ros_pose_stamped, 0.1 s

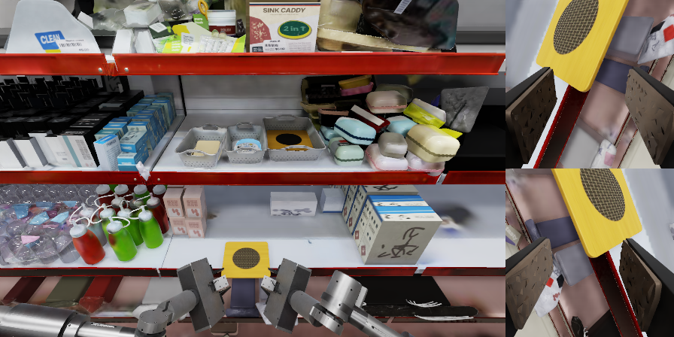R 493 -49 70, 69 30 -66, 72 -39 57, 46. L 491 93 71, 68 -31 -66, -73 -40 -56, 46. Base. Camera 77 1 746, 83 0 -55, 0 -100 0
right_pose: {position: {x: 0.4926, y: -0.0493, z: 0.0695}, orientation: {x: 0.730, y: 0.546, z: 0.401, w: 0.092}}
right_gripper: {position: 0.0464}
left_pose: {position: {x: 0.4908, y: 0.0931, z: 0.0708}, orientation: {x: -0.734, y: 0.542, z: -0.400, w: 0.086}}
left_gripper: {position: 0.0463}
base: {forward: 0.0000, left: 0.0000, turn_left: 0.000}

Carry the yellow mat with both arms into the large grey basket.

right_pose: {position: {x: 0.4883, y: -0.0441, z: 0.0674}, orientation: {x: 0.649, y: 0.604, z: 0.432, w: 0.165}}
right_gripper: {position: 0.0456}
left_pose: {position: {x: 0.4862, y: 0.0936, z: 0.0645}, orientation: {x: -0.654, y: 0.605, z: -0.424, w: 0.159}}
left_gripper: {position: 0.0454}
base: {forward: -0.0001, left: 0.0000, turn_left: 0.000}
